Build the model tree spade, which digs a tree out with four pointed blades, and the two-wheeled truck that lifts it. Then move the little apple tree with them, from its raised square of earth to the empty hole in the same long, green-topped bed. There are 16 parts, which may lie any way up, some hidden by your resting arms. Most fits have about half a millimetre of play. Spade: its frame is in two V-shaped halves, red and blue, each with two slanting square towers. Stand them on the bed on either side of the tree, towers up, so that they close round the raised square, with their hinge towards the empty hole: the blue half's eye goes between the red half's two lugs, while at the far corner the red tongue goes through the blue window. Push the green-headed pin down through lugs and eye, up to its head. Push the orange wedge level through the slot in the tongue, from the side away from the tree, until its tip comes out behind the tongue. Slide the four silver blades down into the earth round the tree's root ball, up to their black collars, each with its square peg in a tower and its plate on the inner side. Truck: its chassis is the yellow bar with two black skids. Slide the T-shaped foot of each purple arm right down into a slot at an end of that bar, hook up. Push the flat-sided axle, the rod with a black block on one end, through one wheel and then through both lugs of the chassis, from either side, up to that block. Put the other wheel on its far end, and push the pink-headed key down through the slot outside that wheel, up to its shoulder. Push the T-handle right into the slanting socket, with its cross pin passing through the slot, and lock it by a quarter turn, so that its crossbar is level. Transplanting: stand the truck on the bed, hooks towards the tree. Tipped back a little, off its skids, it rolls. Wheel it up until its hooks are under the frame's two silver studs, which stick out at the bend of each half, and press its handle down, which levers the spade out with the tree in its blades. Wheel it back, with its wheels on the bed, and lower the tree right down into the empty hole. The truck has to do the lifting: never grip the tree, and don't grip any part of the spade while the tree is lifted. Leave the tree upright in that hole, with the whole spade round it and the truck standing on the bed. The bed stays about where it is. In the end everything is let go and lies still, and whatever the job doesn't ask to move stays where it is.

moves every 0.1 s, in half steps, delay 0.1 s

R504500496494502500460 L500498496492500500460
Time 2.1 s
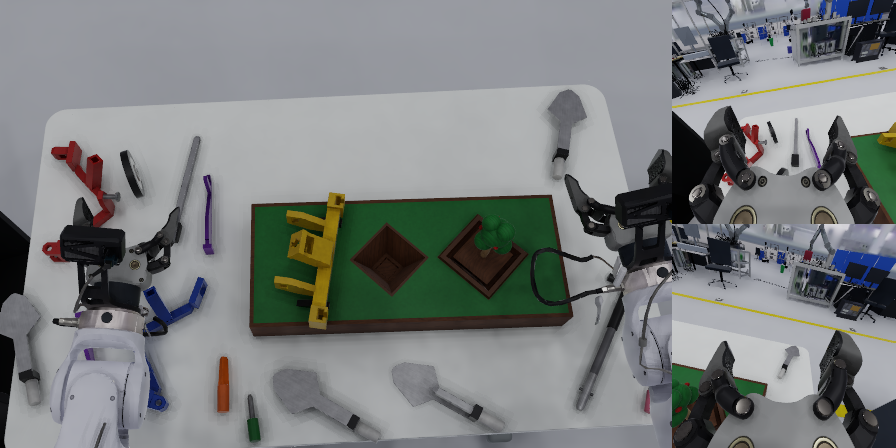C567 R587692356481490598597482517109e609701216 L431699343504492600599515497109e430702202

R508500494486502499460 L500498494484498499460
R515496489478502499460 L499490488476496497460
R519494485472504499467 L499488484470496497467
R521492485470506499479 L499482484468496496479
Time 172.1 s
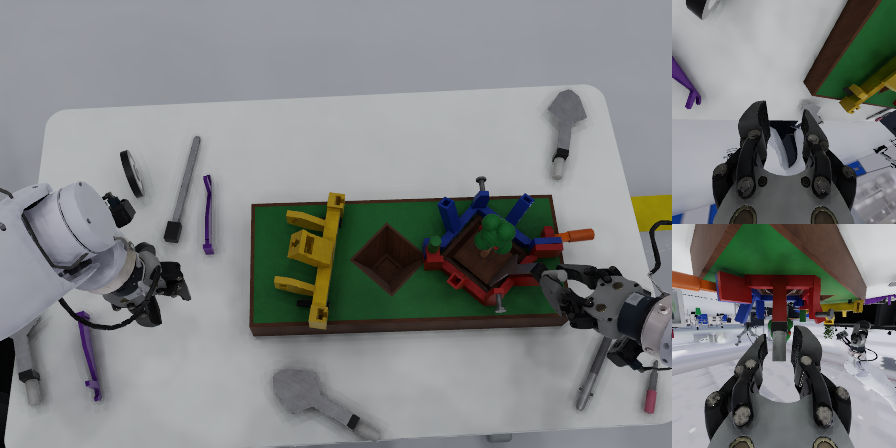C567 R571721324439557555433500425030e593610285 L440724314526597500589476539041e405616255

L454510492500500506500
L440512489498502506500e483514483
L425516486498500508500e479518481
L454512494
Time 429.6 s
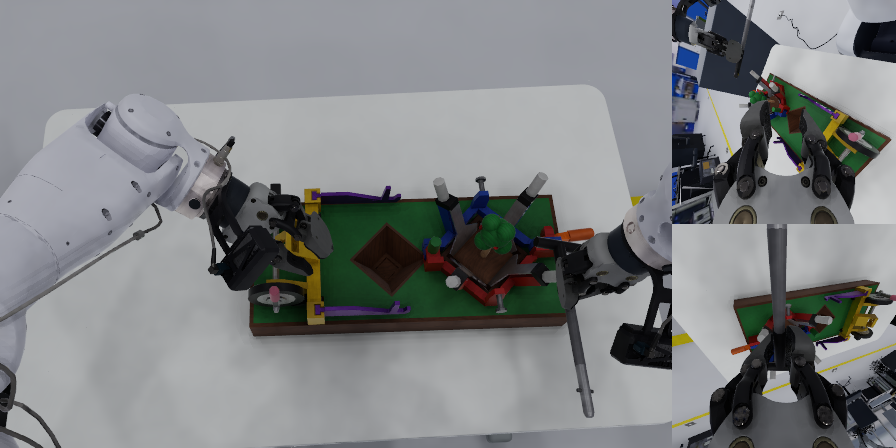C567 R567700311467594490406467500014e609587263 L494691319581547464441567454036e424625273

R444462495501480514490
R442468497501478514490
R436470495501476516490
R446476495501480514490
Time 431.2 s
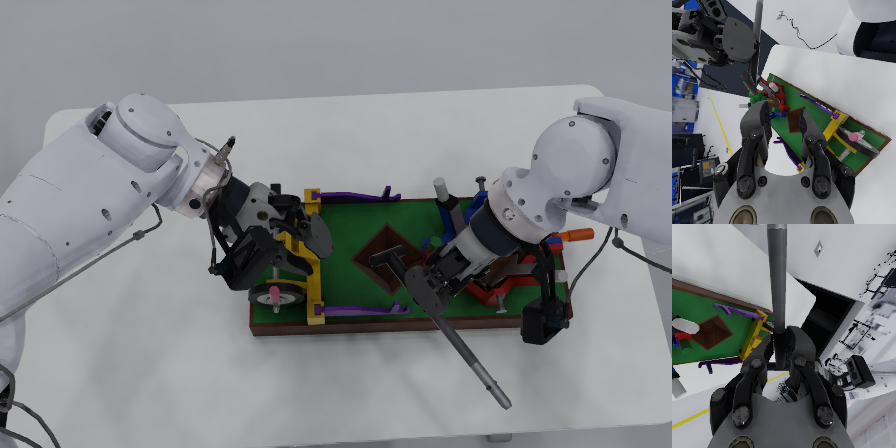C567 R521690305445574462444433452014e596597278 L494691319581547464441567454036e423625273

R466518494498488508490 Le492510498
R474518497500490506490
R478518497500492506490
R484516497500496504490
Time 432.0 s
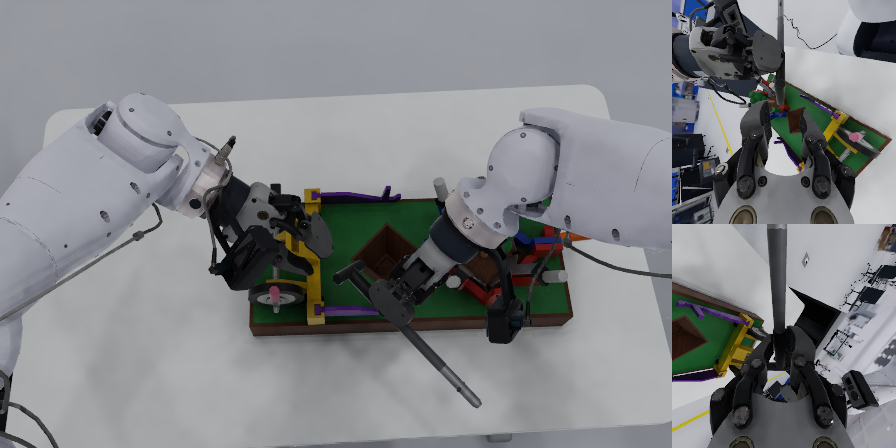C567 R513697303444569454455429447014e589605284 L494691319581547464441567454036e423626273

R490508500
R492504500
R494500500
hold
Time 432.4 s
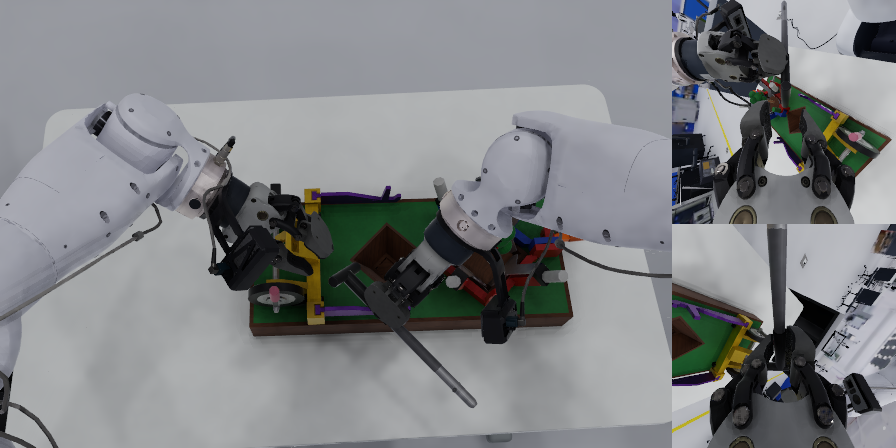C567 R512698303444568454457428446014e588606285 L494691319581547464441567454036e422626273

hold
L504504498
L510508496
L510506494500500498500
L512504495
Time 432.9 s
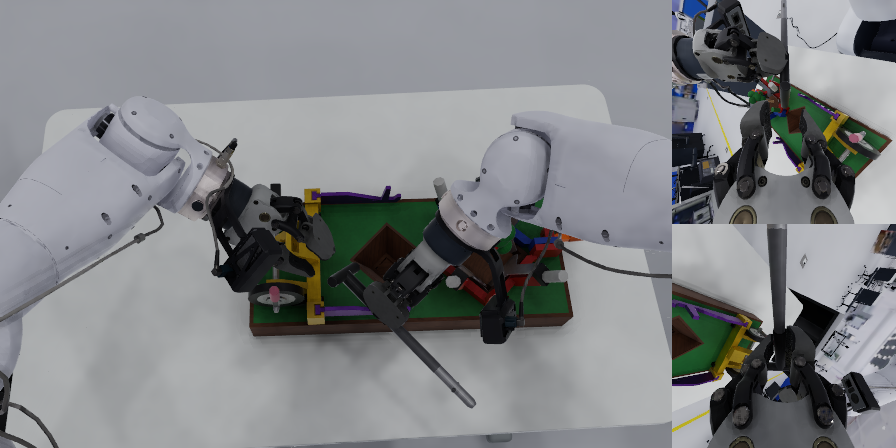C567 R511698303444568454457428446014e588606285 L495692319581547465441567454036e422627273

L512506495
L510506494500500496500
L512504495
L512506495
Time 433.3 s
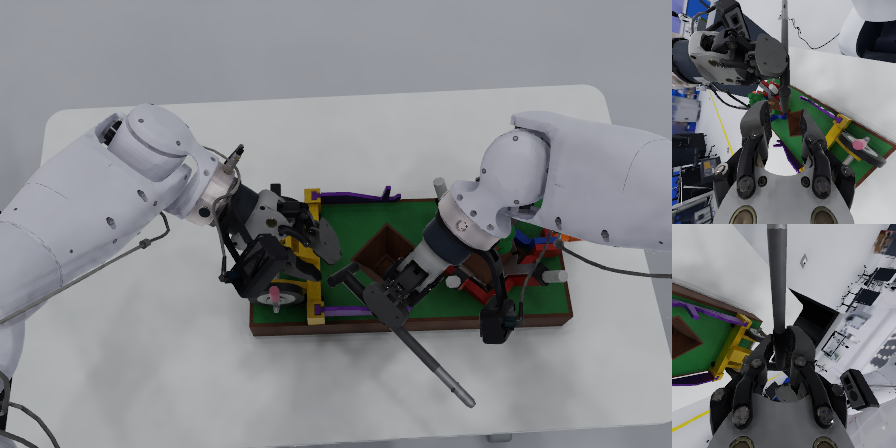C567 R511698303444568454457428446014e588606285 L497693318582546465442567454036e422627273

L512504495
L512504495
L514504495
L512504495
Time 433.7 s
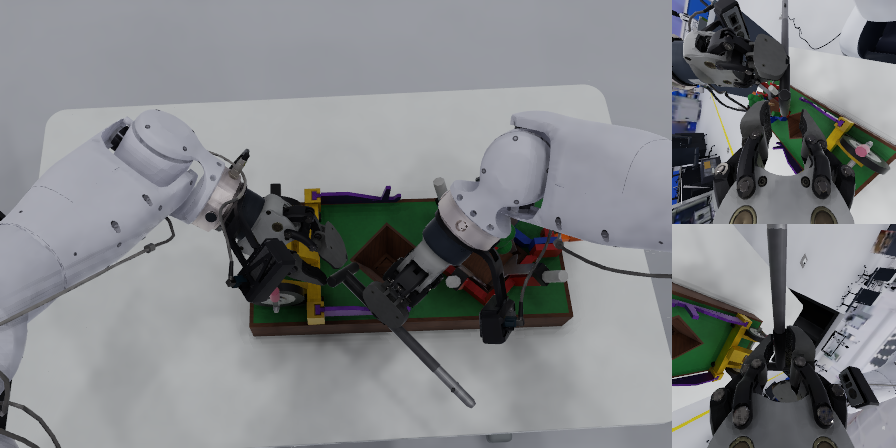C567 R511698303444568454457428446014e588606285 L499694317582546465443568454036e423628273

L512504495
L514504495
L514504493
L514504493
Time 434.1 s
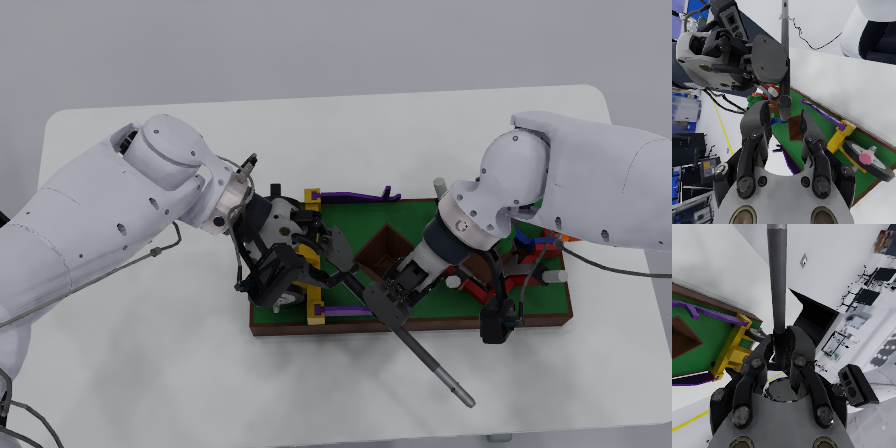C567 R511698303444568454457428446014e588606285 L501695316582546465443568454036e423628273

L514504495
L512504495e496510500
L508502496e494508498
hold
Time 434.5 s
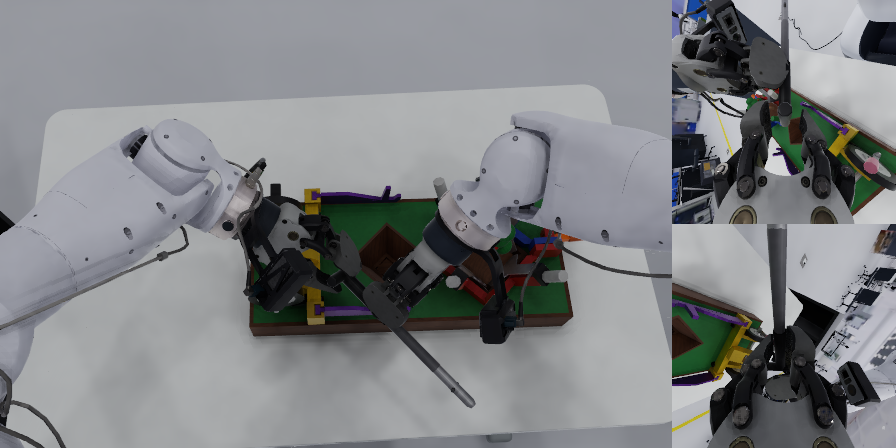C567 R511698303444568454457428446014e588606285 L503696315582546465443568454036e423629273

hold
hold
hold
L500500500500500500464
L500500500500500500464
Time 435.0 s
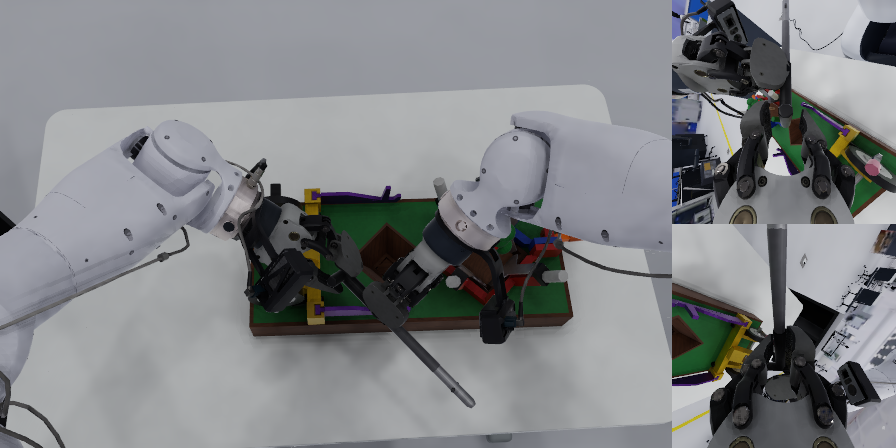C567 R511698303444568454457428446014e588606285 L503696315582545465443568454030e423630273

L500500500500500500478
L500498500500500500486
L500498500500500500486
L500500500500500500486
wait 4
R500500500500500500516
R500500500500500500516
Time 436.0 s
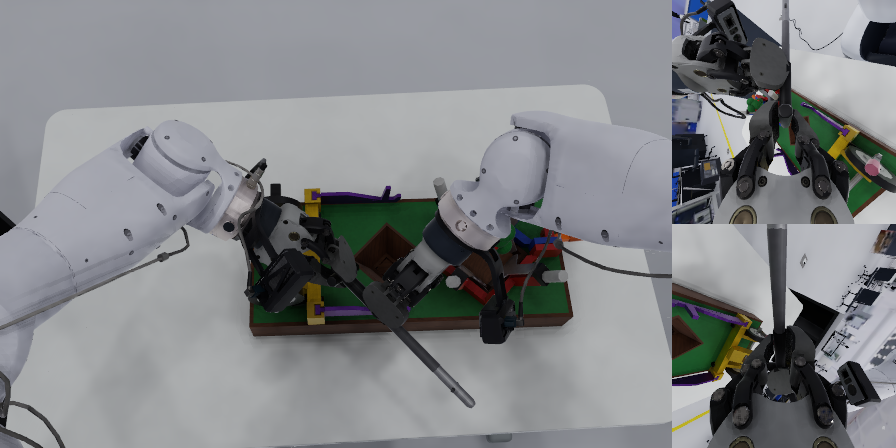C567 R511698303444568454457428446015e588606285 L503696315582545465443568454015e423630273

R500500500500500500513
hold
hold
hold
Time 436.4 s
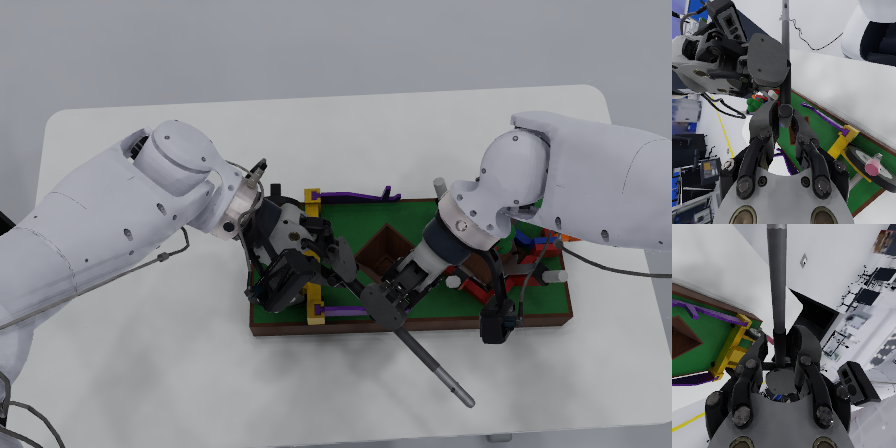C567 R511698303444568454457428446029e588606285 L503696315582545465443568454015e423630273

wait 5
R506494504
R512486511
R521480529502504502500
R524476543504506506500
R521486559504512508500 L490498504498496504490
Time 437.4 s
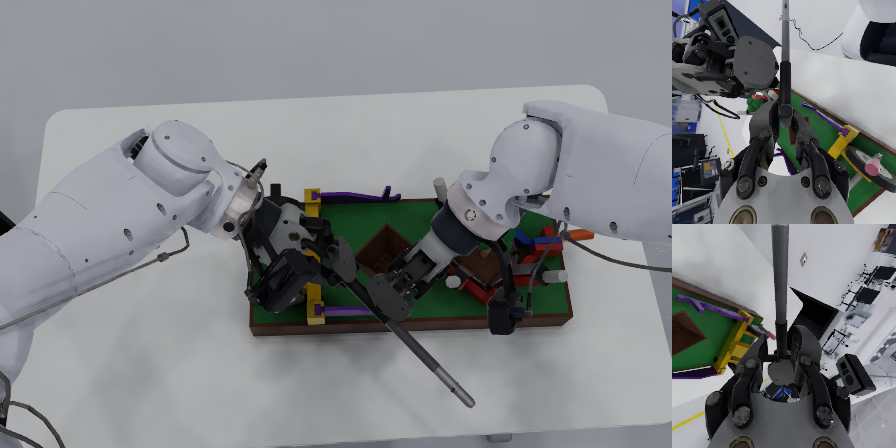C567 R513695307442568455457428446029e590606284 L503696315582545465443568454015e423629273

R517496571504518510500 L478498507496490508490
R515504559504516510500 L476498507496490506490
R515506559504516510500 L468498506494488508490
R513506567503520512500 L457498510491484512490
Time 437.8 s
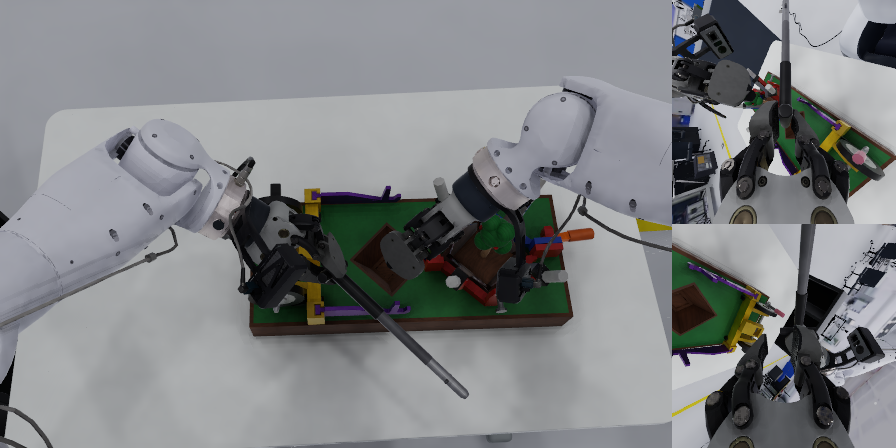C567 R516694319433565463457426448029e593610285 L499696316582548468443564448015e420628271

R513504567505520512500 L455496514493482512490
R513504565505518512500 L455496514493482514490
R511504569505518512500 L451496512491480514490
R511506563504518510500 L455496512491482512490e475494479
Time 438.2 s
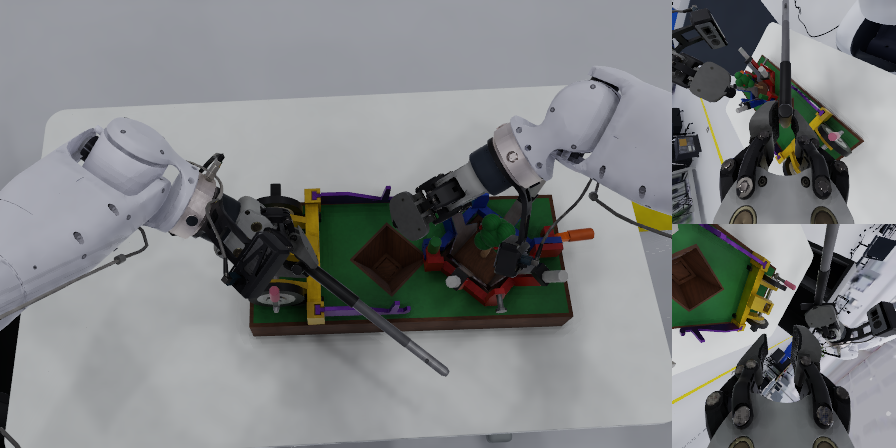C567 R518694333423559475457424451029e595616287 L490696319581554476445555437015e415624268

R511504557504516510500 L447496514489480514490
R511504555504514510500 L441494519489476518490
R506504532502508506500 L433494521489472520490
R504504508 L431494519487472517490
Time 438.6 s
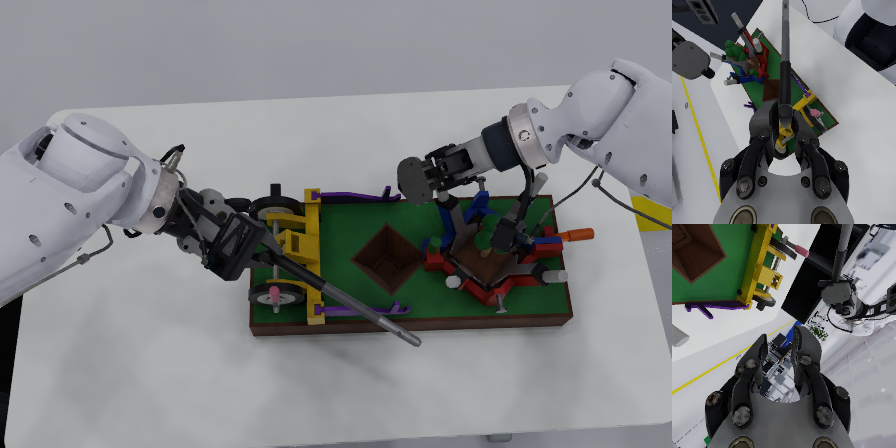C567 R520695345417554485457422454029e596622288 L478695322577562485450543424015e410622263

L431494519487474517490
L429496521487472519490
L429494521489472520490
L429494521489472520490
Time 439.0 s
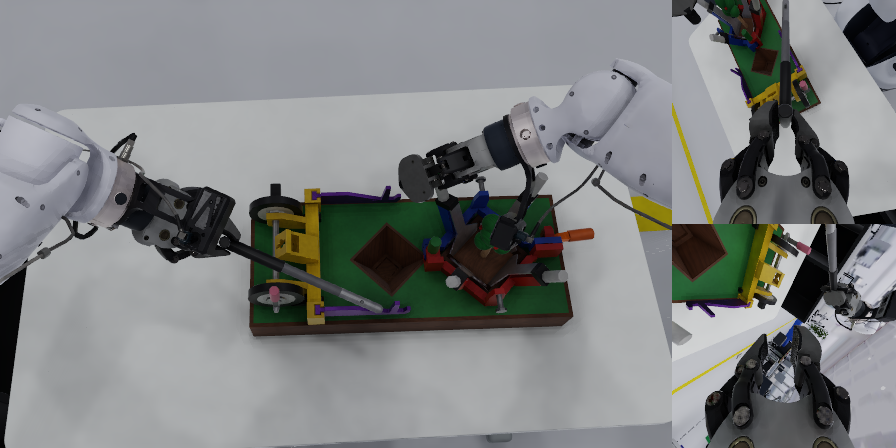C567 R520695345417554486457422454029e596623288 L464695326570571493462528412015e407618259

L429494523487472519490
Re510508498 L429494523487472519490e514468501
Re512508499 L429494523489472520490e524458505
L425496518489474522490
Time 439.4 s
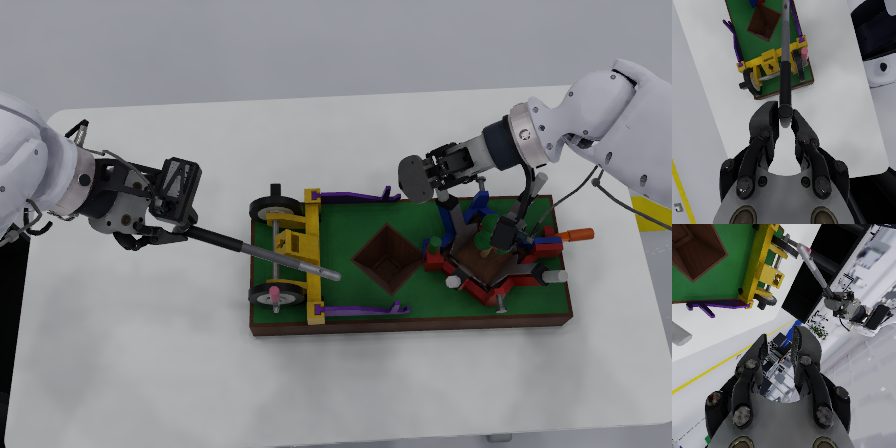C567 R520695345417554485458422454029e596624288 L450694330561579499478515404015e408614257

L451498512493484514490
L457500510493486512490e535470516
L457498510491484512490e547466522
L449498512493484516490
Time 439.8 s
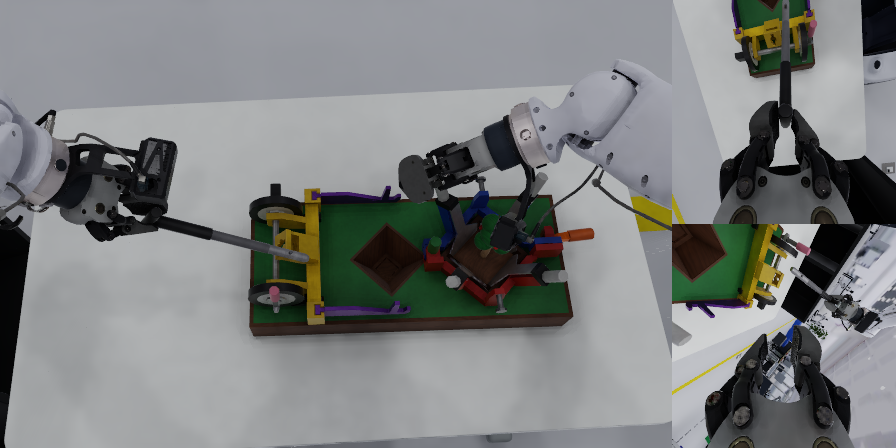C567 R520695345417554485458422454029e597624288 L441693333554584501490507401015e414607260

L466500508496490510490
L476502507496490508490e533488518
L478504507494488508490e541486522
L472504507494490510490
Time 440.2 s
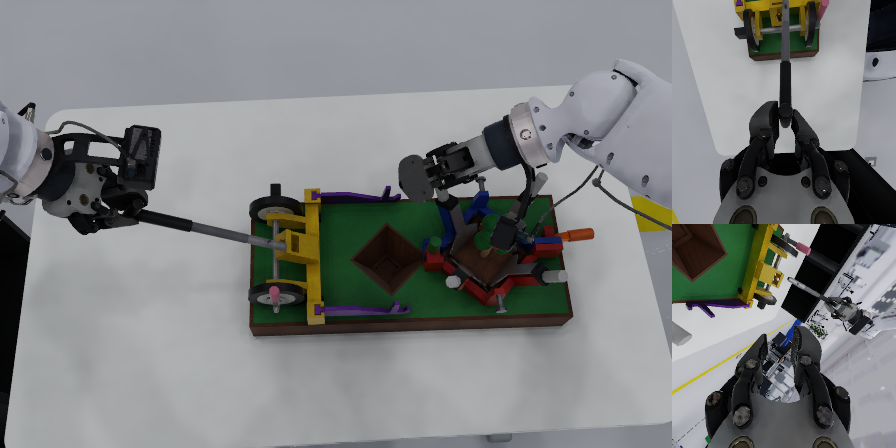C567 R520695345417554485458422454029e597624288 L435693334548588502498503400015e420604263

L476504507496492510490
L488504503498496506490
L498506500
Re510508498 L504510500498498502490e533496516
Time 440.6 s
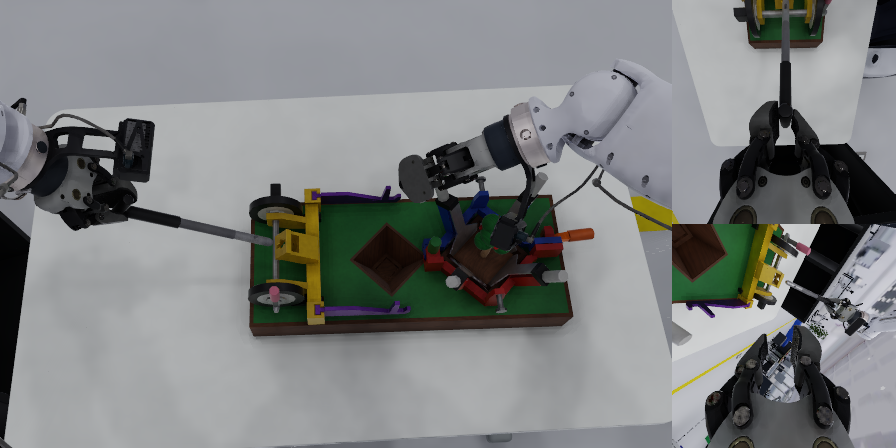C567 R520695345417554485457422454029e597624288 L432693335544590502503501400015e426603266

Re510508498 L510512500e543494520
L502514498
L498510496
L500504498
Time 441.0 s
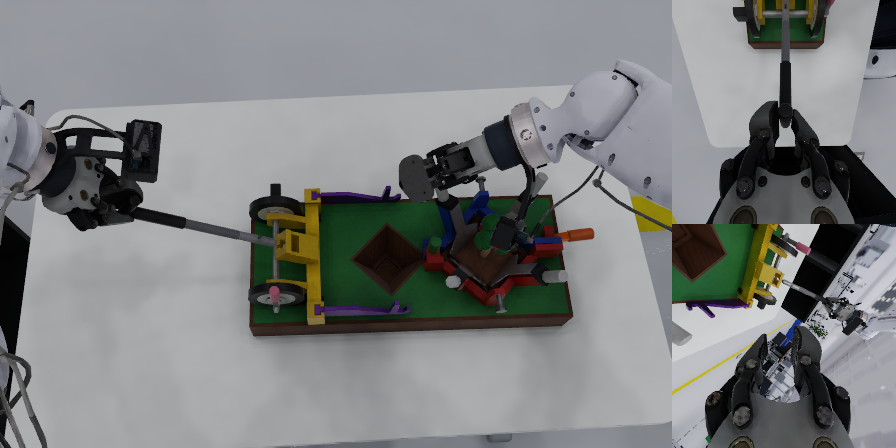C567 R520695345417554486458422454029e598625288 L433695336543590502504500400015e430602268

hold
hold
hold
hold
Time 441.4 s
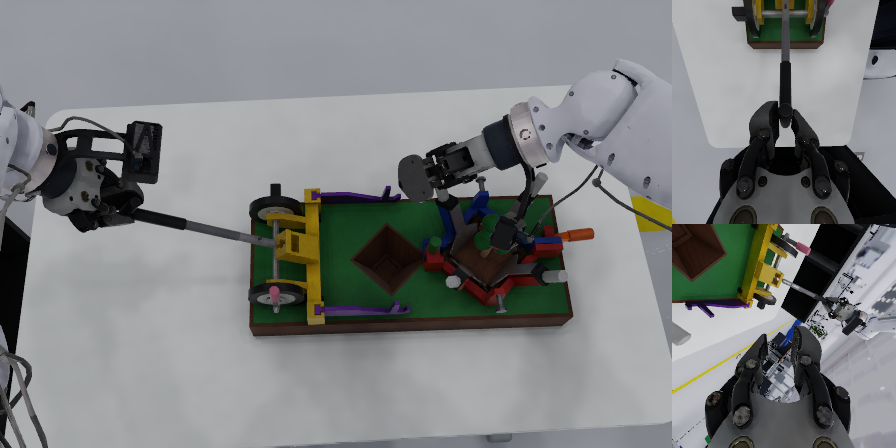C567 R520695345417554485458422454029e598625288 L433695336543590501504500400015e430602268

hold
L504502500500498500490
L508504500
L510506500
L508504500e529500513
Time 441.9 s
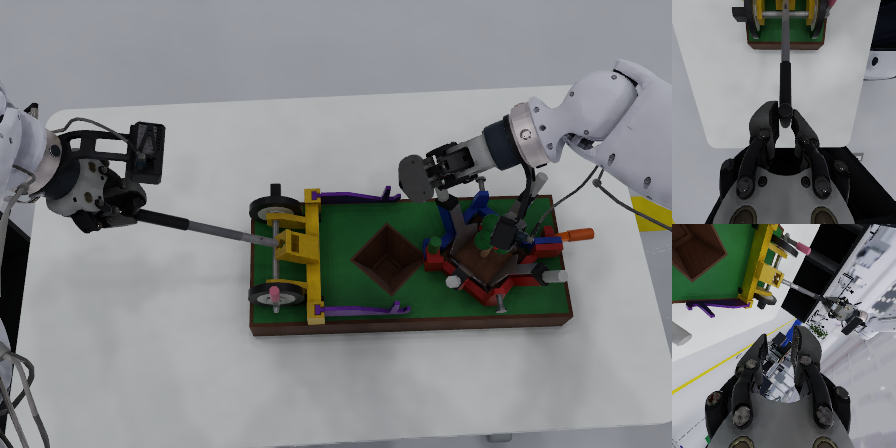C567 R520695345417554486457422454029e598625288 L434696336543590502505500400015e431602268

L506504500e535500514
L500508498
L504510496
L508506498
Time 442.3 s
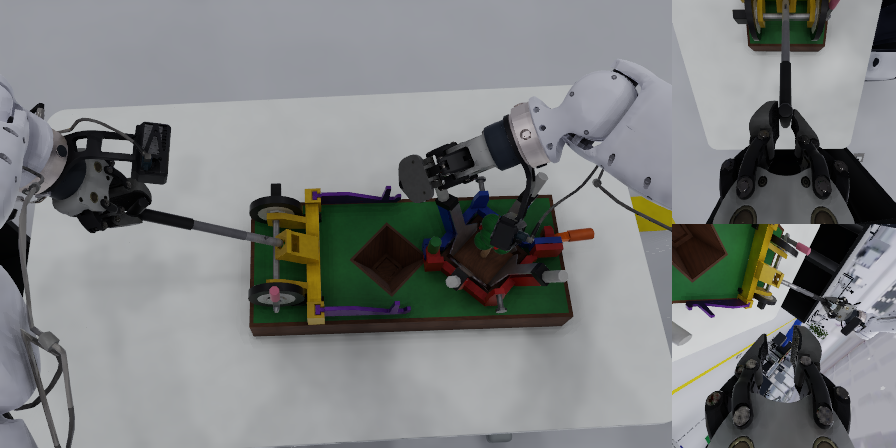C567 R520695345417554485457422454029e598625288 L435697336543590502505500400015e436602270

L508508498e524502509
L510508500e529504511
L510510498
L510510498
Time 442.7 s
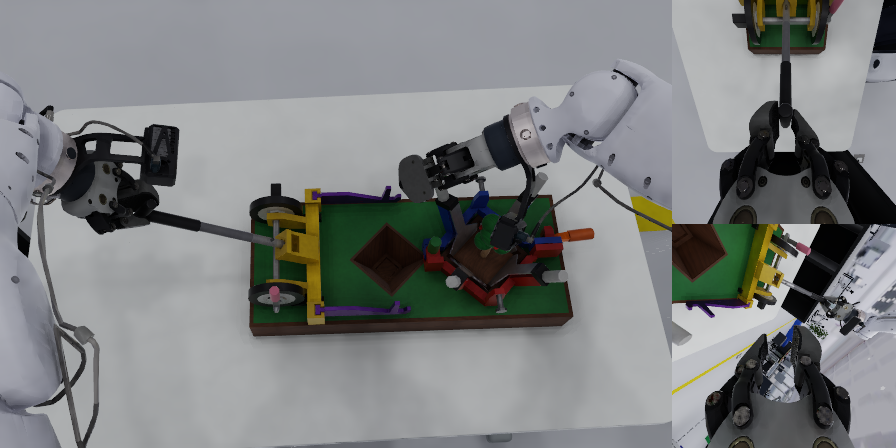C567 R520695345417554485457422454029e598625288 L437698336543590502504500400015e439602272

L508508498
L508508498
L510508498e524506509
L510508500e527506511
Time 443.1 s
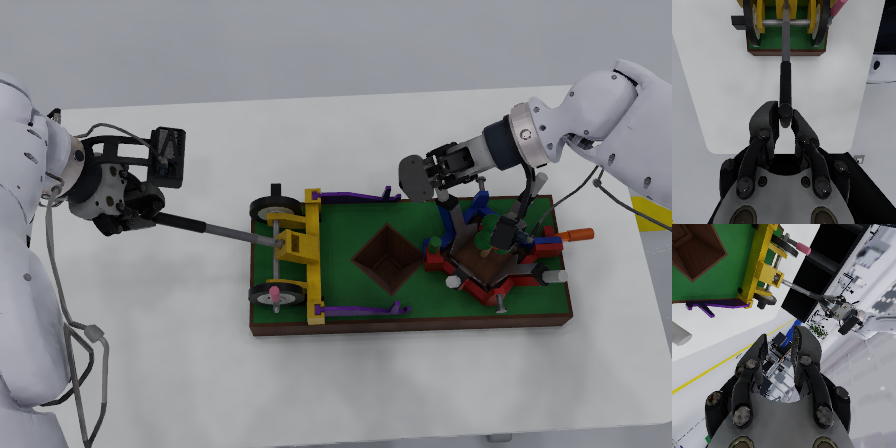C567 R520695345417554485457422454029e598625288 L439699336543590502505500400015e441603272

L506508498
L504508498
L506506498
L506506498
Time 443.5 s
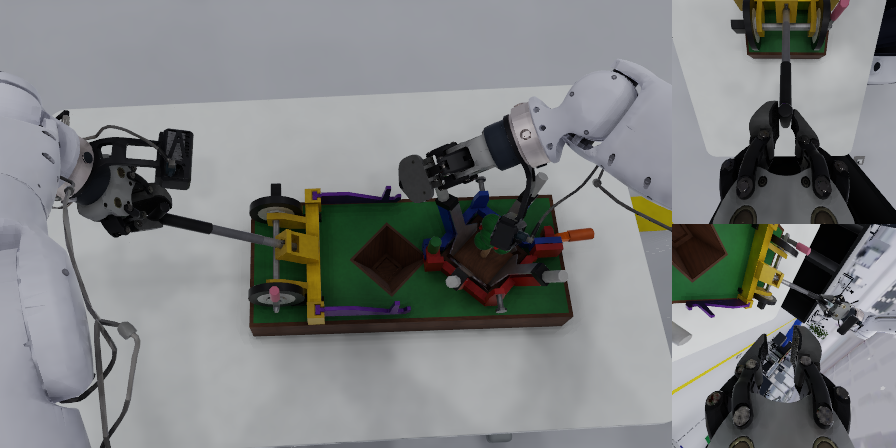C567 R520695345417554485457422454029e598625288 L441700336543590502505500400015e445603274

L506506498e520506507
L506508498e522508509
L506508498
L506508498
